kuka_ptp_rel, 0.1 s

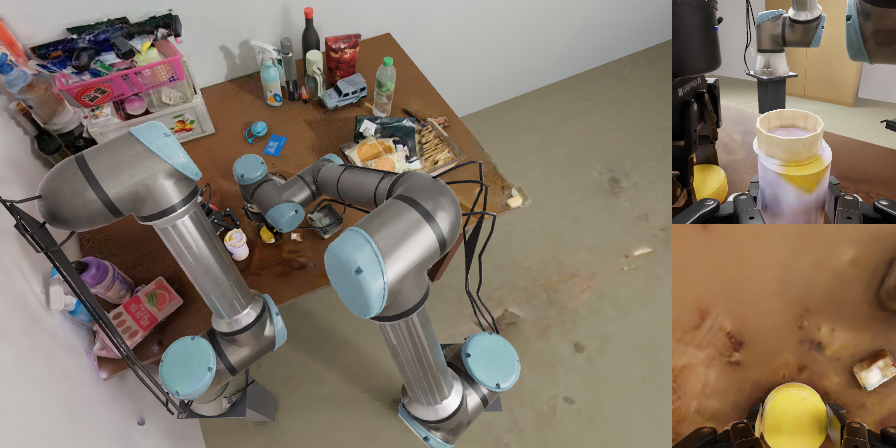R joints 129 -58 97 -129 -90 -107, 409 195 19, 0 0 -100, -56 -83 0, 56. L joints -56 -121 -109 -107 71 -8, 353 279 43, -55 -75 -37, -81 59 0, 52. Camera -152 8 1055, 49 -1 -87, -2 -100 0

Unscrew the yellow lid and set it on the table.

R: PTP_REL {A1 0.00, A2 -0.37, A3 -0.12, A4 0.44, A5 0.00, A6 0.00}
R: GRIP(63.9)
L: GRIP(12.9)
